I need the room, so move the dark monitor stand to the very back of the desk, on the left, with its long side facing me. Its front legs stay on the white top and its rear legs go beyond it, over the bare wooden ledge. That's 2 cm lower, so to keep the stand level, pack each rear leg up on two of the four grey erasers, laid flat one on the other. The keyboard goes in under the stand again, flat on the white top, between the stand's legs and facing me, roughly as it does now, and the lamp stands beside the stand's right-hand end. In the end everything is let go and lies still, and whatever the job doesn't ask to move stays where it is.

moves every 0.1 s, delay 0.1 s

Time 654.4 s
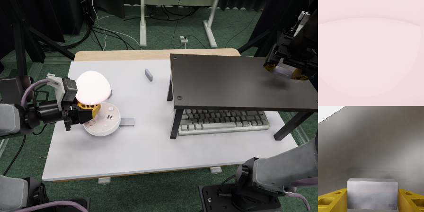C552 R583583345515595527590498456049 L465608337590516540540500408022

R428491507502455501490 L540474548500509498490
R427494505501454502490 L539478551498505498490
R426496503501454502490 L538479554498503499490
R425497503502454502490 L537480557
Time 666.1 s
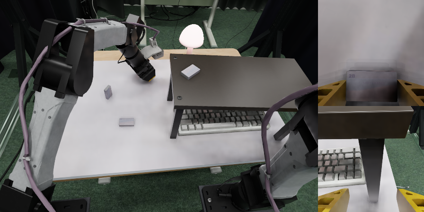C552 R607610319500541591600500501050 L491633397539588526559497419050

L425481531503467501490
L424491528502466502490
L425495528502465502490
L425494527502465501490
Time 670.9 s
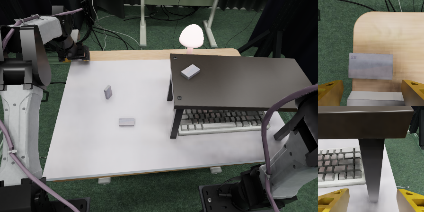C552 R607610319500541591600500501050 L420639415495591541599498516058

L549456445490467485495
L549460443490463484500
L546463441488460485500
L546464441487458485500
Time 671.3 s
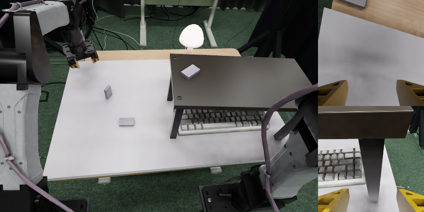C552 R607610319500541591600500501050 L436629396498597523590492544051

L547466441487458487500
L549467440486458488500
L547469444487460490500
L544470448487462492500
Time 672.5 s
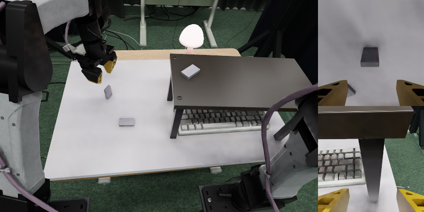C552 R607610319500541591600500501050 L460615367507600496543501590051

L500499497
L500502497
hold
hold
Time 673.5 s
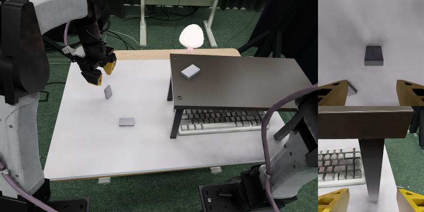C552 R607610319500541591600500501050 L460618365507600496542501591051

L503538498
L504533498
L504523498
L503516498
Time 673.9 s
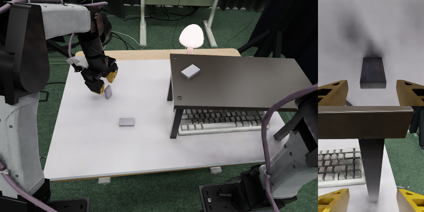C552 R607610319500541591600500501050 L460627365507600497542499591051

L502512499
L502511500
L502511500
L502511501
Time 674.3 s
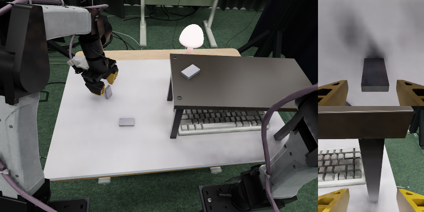C552 R607610319500541591600500501050 L460628365507600497543500590051

L502511500
L501510499
L501508499
L500503500
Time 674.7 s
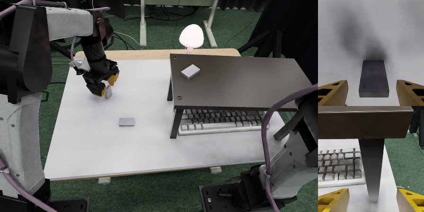C552 R607610319500541591600500501050 L461630365507600496543501590051

hold
hold
hold
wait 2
L500500500500500500460
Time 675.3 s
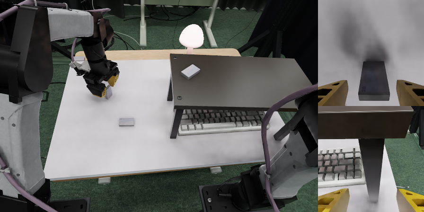C552 R607610319500541591600500501050 L461630365507600495543501590051

L500500500500500500460
L500500500500500500471
L500500500500500500473
L500500500500500500473
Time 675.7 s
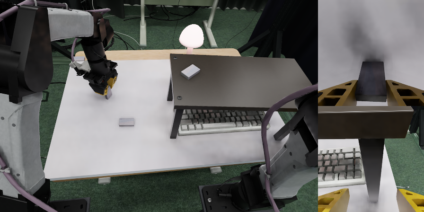C552 R607610319500541591600500501050 L461630365507600495543501590028

L500500500500500500473
L500489500
L500478500
L508472514508509501490
L517469533517518500490
L526476545523528502490
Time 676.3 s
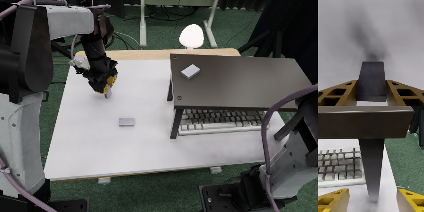C552 R607610319500541591600500501050 L462627365507600495546501589028

L529482554527535504490
L529490557528537508490
L529496557527538511490
L529496559528537515490
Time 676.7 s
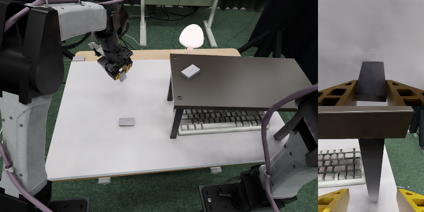C552 R607610319500541591600500501050 L474624381510597521572478566028

L530494561529536517490
L532493563530534519490
L532493565531533521490
L534497567532530523490
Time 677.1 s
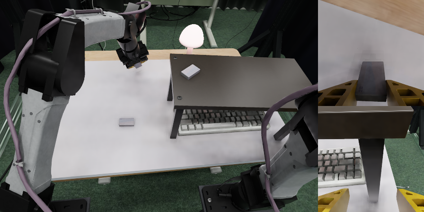C552 R607610319500541591600500501050 L487626401512588546592472528028

L535500567533528524490
L533506563531523524490
L531509558529519523490
L517509540521512518490
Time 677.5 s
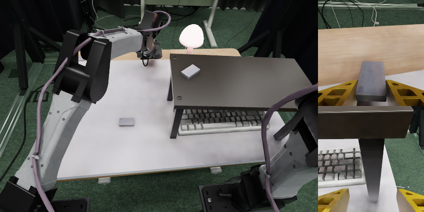C552 R607610319500541591600500501050 L502632422516570569599485493028

L506506523514507513490
L498500513509503508490
L496498512507500504490
L495499509504499503490
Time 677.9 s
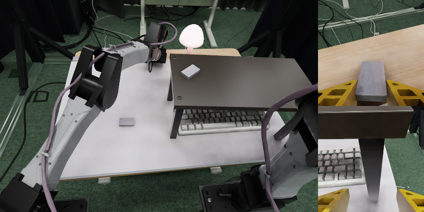C552 R607610319500541591600500501050 L506638429516563576598497481028

L494497507503499503490
L494495507503499503490
L494495506503498502490
L494495506503498502490
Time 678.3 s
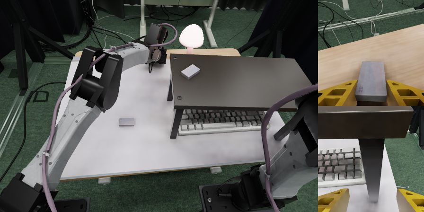C552 R607610319500541591600500501050 L506639429516563576598498481027

L494496506503498502490
L494496506503498502490
L496496505
L498495503
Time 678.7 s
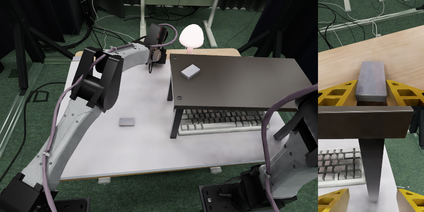C552 R607610319500541591600500501050 L506639429514562577598500482027

L499495502
L501495501
L501496501
L501496501
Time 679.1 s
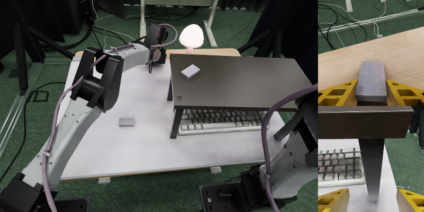C552 R607610319500541591600500501050 L505639430513561578598501483027

L501496501
L501496501
L501497500
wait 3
L500500500500501500514
L500500500500501500513
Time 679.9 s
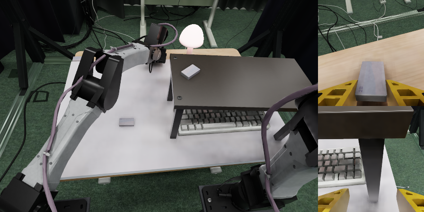C552 R607610319500541591600500501050 L506638430514561578598501483028

L501500499499501500511
hold
hold
hold
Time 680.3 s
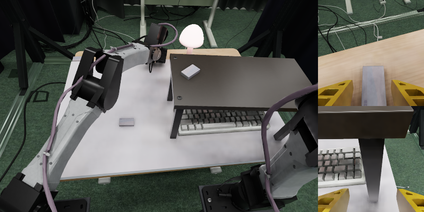C552 R607610319500541591600500501050 L506638430514561578598501482039

L499489495
L498478491
L498458476498502500500
L498435466498504500500
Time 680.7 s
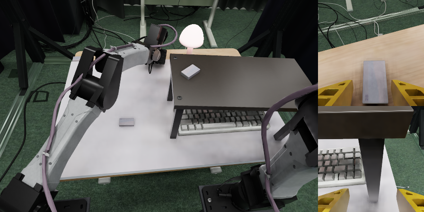C552 R607610319500541591600500501050 L505639428513563577598502482039

L500416457499507499511
L504407452501509497511
L508412445501511495505
L509423440500512494500
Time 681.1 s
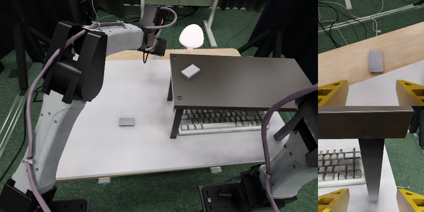C552 R607610319500541591600500501050 L502616416516565574598501478050

L510435435499512493500
L511441433499512492500
L515449427501515493500
L518454422502517495500
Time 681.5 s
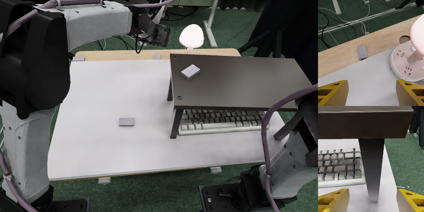C552 R607610319500541591600500501050 L504594396528564571594495467050

L521464417504520498500
L523470416506522500500
L523478415508523500500
L523481417510523499500
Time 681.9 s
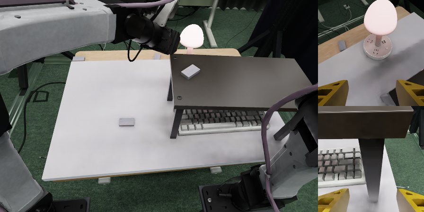C552 R607610319500541591600500501050 L510582371544560567586495449050

L521485422510521498500
L519487429509519497500
L510494454506512498500
L503500477502507500500
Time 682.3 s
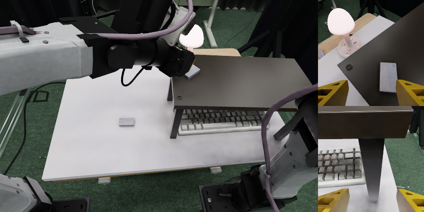C552 R607610319500541591600500501050 L518575347560551562572499431050

L499504491
L499505493
L499505494
L499505494
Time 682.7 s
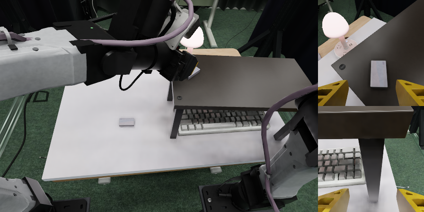C552 R607610319500541591600500501050 L518575344562550561570501429050

L499504494
L499501495
L500499497
L500499498
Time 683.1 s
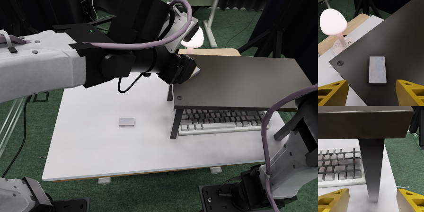C552 R607610319500541591600500501050 L518576343562551560569500428050

hold
hold
hold
hold
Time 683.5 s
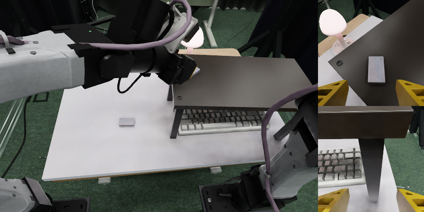C552 R607610319500541591600500501050 L518576343562551560569500428050

L505506503
L509512506
L517524512
L523539518499500501500
L521546518497500503500
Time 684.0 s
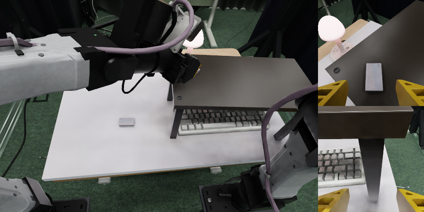C552 R607610319500541591600500501050 L522576345565547561568500427050

L516543515496500504500
L509526510498499502500
L505515506
L503511504
